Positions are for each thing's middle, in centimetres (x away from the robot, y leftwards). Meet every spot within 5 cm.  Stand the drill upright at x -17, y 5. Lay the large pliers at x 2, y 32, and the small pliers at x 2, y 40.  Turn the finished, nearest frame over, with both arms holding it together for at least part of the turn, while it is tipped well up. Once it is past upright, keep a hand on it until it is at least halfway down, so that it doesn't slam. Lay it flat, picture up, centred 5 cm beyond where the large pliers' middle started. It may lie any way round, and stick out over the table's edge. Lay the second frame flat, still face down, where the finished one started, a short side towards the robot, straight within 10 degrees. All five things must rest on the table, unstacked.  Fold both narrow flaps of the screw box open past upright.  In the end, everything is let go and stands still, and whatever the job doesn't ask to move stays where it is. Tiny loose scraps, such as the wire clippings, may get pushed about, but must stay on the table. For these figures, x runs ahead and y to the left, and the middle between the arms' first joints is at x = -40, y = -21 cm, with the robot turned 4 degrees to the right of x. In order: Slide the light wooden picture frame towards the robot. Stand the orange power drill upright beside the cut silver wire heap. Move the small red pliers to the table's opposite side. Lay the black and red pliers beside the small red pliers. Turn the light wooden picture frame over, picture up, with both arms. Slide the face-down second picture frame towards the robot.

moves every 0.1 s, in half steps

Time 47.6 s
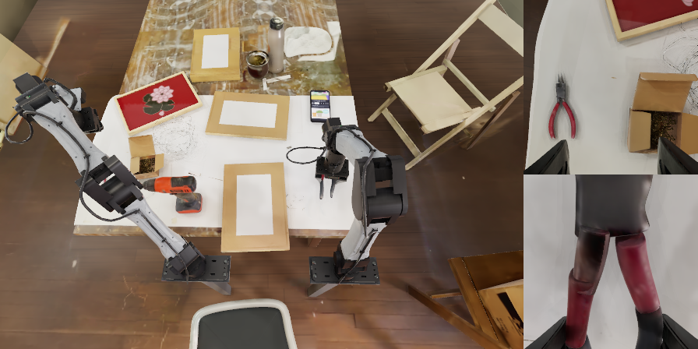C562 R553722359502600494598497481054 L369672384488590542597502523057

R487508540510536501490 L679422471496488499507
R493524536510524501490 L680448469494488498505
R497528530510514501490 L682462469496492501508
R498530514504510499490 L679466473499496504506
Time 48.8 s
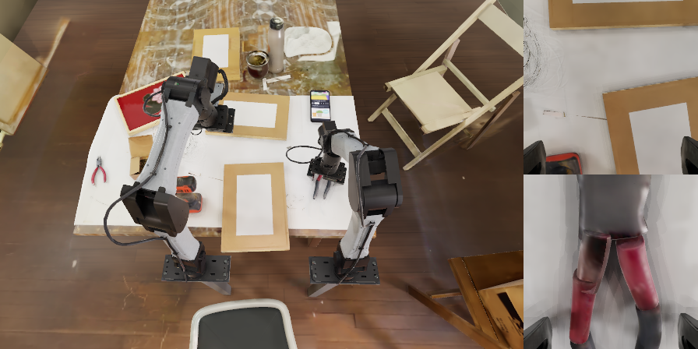C562 R552728362501600496595498469078 L467667379506593535599499486086

R538408525515508500500 L663500482501514503500
R568370532523512501500 L664508487499510502500
R614340525536520499500 L659520487497506503500
R644328514544522495500 L657530487497504503500
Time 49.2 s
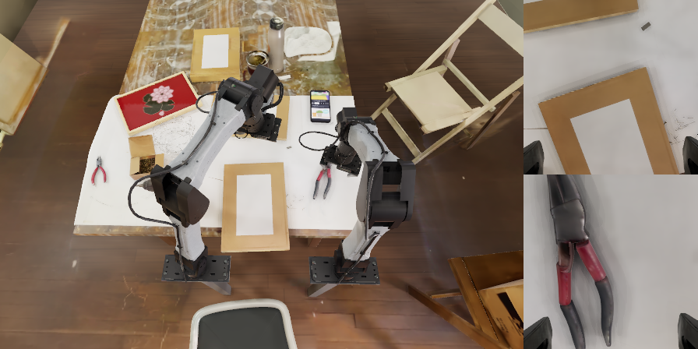C562 R563710364501600505591501459078 L498673376509595529596499472087

R662336478544524487500 L651546487497500503500
R667344456543522482500 L645558485497496503500
R661352423540522473500 L636572482499494504500
R654356404536522467500 L633582479501494504500
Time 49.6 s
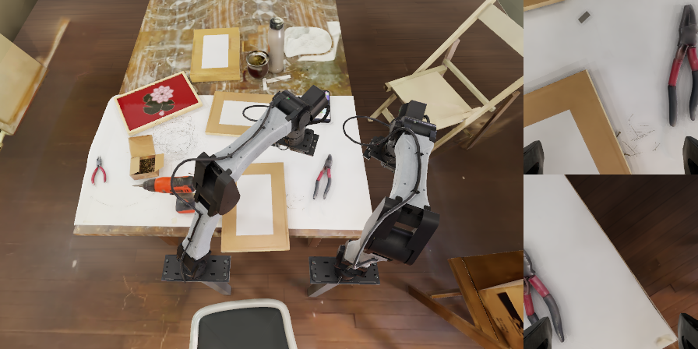C562 R591686355513596526581505442078 L524689372507597522594501467087

R633362376530524459500 L623594476504494501500
R622366360527526454500 L617602476506494500500
R591382352518524451500 L591604472506492502500
R568394358511524453500 L568612469505492506500
